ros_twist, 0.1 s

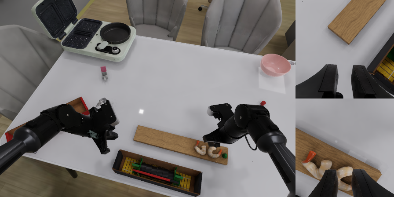R 386 -185 66, 5 11 -99, 43 -90 -7, 14. L 318 169 119, 28 -42 -86, -83 -56 0, 13. Camera 105 -3 695, 54 12 -83, 22 -97 0

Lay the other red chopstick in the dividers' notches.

right_twist: {linear: {x: 0.077, y: -0.094, z: -0.020}, angular: {x: -0.07, y: -0.07, z: -0.92}}
right_gripper: {position: 0.014}
left_twist: {linear: {x: 0.000, y: 0.000, z: 0.000}, angular: {x: 0.00, y: 0.00, z: 0.00}}
left_gripper: {position: 0.013}
